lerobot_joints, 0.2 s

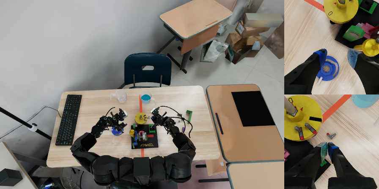R joints 31 23 -46 52 30 24 -18, 386 -78 71, 50 51 -70, 70 -71 -1, 0. L joints -45 -47 68 77 -52 -30 32, 338 114 130, 28 -52 -81, -87 -50 2, 36. Camera -87 -10 1242, 50 0 -87, -3 -100 -2
{"right_j1.pos": 31.5, "right_j2.pos": 23.2, "right_j3.pos": -46.3, "right_j4.pos": 51.9, "right_j5.pos": 30.0, "right_j6.pos": 24.1, "right_j7.pos": -17.6, "right_grip.pos": 0, "left_j1.pos": -45.4, "left_j2.pos": -46.9, "left_j3.pos": 67.5, "left_j4.pos": 77.2, "left_j5.pos": -52.3, "left_j6.pos": -29.9, "left_j7.pos": 32.5, "left_grip.pos": 39}

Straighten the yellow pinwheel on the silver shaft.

{"right_j1.pos": 31.6, "right_j2.pos": 23.0, "right_j3.pos": -46.3, "right_j4.pos": 51.7, "right_j5.pos": 29.9, "right_j6.pos": 23.6, "right_j7.pos": -17.8, "right_grip.pos": 0, "left_j1.pos": -47.8, "left_j2.pos": -42.0, "left_j3.pos": 67.5, "left_j4.pos": 75.3, "left_j5.pos": -52.1, "left_j6.pos": -30.3, "left_j7.pos": 33.6, "left_grip.pos": 38}
